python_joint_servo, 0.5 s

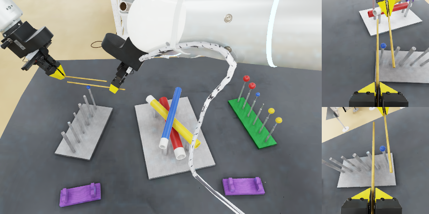R joints 33 -71 -3 68 -2 35 -36, 661 152 133, -14 54 -83, 94 -20 -29, 3. L joints 16 -42 -11 64 25 10 101, 723 328 135, -10 -49 -87, -98 20 0, 4. Camera 183 23 592, 66 -1 -75, -2 -100 -1
right.servo_j([0.577, -1.238, -0.060, 1.185, -0.039, 0.611, -0.629])
right.gripper.move(0.003)
left.servo_j([0.287, -0.734, -0.184, 1.114, 0.439, 0.173, 1.755])
left.gripper.move(0.004)

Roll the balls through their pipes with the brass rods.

right.servo_j([0.579, -1.243, -0.061, 1.183, -0.036, 0.613, -0.629])
right.gripper.move(0.000)
left.servo_j([0.289, -0.736, -0.185, 1.115, 0.435, 0.173, 1.756])
left.gripper.move(0.000)
